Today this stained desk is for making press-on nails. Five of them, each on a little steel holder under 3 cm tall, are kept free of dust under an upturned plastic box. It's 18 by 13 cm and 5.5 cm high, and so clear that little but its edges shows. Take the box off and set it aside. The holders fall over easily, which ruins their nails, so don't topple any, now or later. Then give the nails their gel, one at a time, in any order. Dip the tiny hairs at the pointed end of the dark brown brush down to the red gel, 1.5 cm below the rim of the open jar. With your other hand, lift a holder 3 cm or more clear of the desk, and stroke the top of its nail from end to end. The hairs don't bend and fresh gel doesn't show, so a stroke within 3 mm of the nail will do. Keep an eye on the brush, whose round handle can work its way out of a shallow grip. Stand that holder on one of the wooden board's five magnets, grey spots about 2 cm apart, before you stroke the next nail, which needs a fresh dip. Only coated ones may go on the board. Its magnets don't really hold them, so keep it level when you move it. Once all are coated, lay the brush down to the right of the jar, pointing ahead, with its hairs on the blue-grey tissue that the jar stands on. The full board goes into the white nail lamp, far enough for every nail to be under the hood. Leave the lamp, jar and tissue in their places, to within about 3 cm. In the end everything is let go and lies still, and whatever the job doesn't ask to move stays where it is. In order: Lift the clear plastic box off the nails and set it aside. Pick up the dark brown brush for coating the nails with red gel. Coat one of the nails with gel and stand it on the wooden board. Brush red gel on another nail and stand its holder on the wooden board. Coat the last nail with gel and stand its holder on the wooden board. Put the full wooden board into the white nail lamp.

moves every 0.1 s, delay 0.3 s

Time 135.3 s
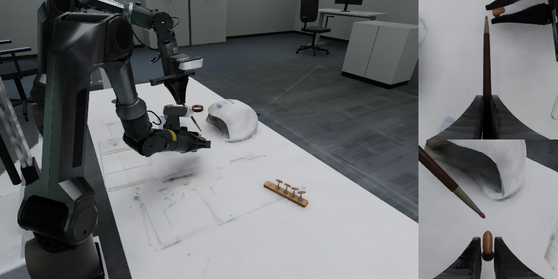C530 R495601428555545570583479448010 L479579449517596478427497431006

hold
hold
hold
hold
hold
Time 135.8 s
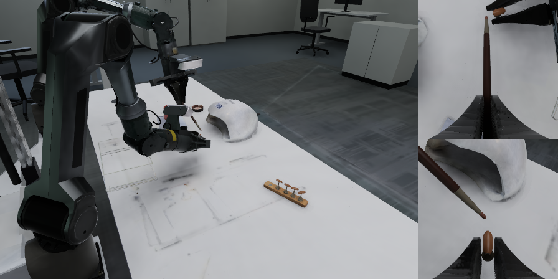C530 R494601429555545570583479448010 L479579449518596478428498431006

L499501497
L498501494
L498502493
L498502493
L497502494
L497502495
L497501495
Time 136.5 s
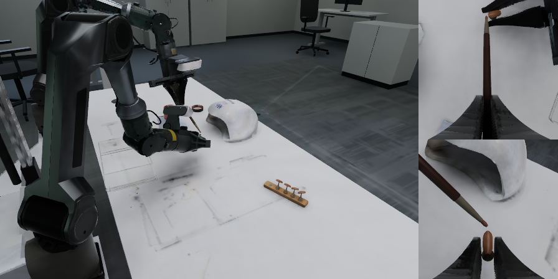C530 R494601429555545570583479448010 L478580447518596478427498431006

L497501495
L497502495
L497502494
L497502494
L497502494
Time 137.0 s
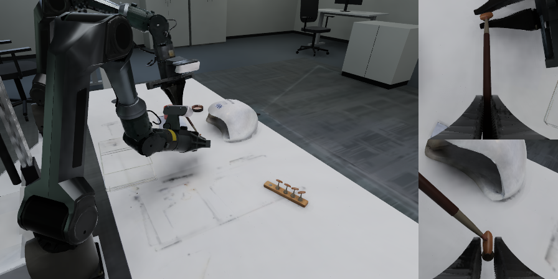C530 R494601429555545570583479448010 L477580445518596478427498431006

L499502496
hold
hold
hold
hold
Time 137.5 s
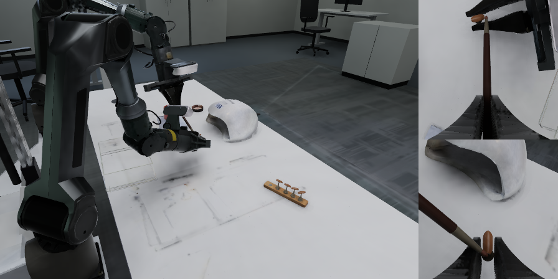C530 R494601429555545570583479448010 L476581443518596478427498431006

L499498502
L498496504
L490494512
L482492519499499500494
R503500497501502500500 L477497524499494499494
R506500494501505501500 L477502523497490497494
R513501486502512501500 L483508518496484495494
R518502479503518502500 L490510514496480493494
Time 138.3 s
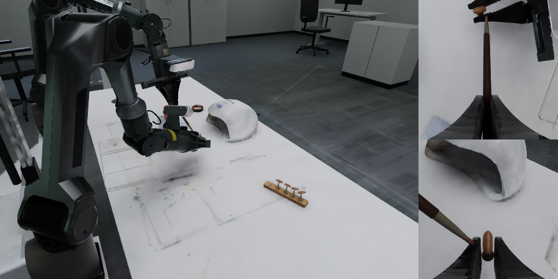C530 R495601429555545570583479448010 L472579446520596479429499430006

R522502475504522502500 L494511512496477491494
R524503472503523503500 L495511512495476491494
R525503471503524503500 L495511513495475491494
R525502472504524503500 L495512514495475491494
R525501473504524502500 L495512515495475491494
